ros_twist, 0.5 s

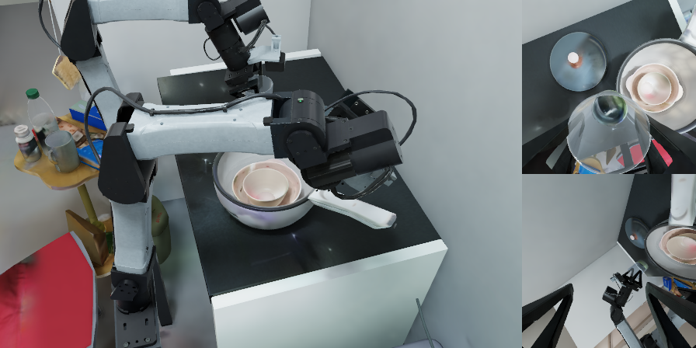R 392 -157 355, 46 82 -35, -60 -1 -80, 98. L 333 160 215, 42 -11 -90, -32 -95 -3, 71. Camera 118 -722 852, 18 69 -70, 97 -24 1

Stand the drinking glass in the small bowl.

right_twist: {linear: {x: 0.000, y: 0.000, z: 0.000}, angular: {x: 0.00, y: 0.00, z: 0.00}}
right_gripper: {position: 0.098}
left_twist: {linear: {x: -0.016, y: -0.204, z: -0.020}, angular: {x: 0.04, y: 0.17, z: -0.99}}
left_gripper: {position: 0.065}
